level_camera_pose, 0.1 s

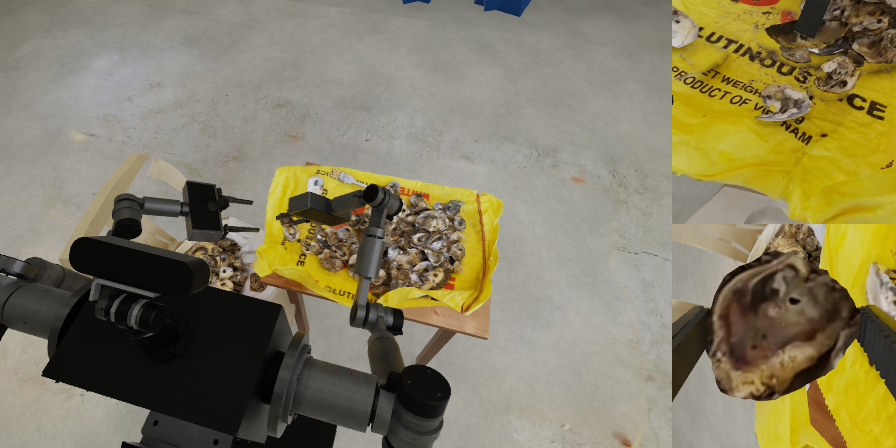R -140 938 589, -73 66 19, 68 71 18, 56. L -236 897 576, 80 54 24, 29 0 -96, 88. Camera 1069, 0 85 52, 100 0 0
R465735397427566519568571518056 L441724394580554524529500404088

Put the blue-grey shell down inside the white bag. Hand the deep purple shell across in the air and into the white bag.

R465735397427566519568571518016 L454726394584549522526500403088
